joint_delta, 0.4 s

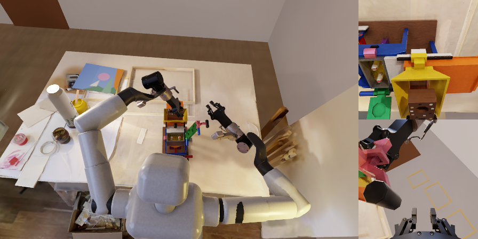R joints 39 75 -49 -110 9 -23 -13, 497 -173 297, 66 70 28, 12 -47 88, 24. L joints -122 19 110 -67 111 -45 64, 482 -25 253, 5 -48 -88, 100 9 0, 39. Camera -195 -36 1152, 57 1 -82, 6 -100 3

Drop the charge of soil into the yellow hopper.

R500500500500500500500501 L497501520490475514482489
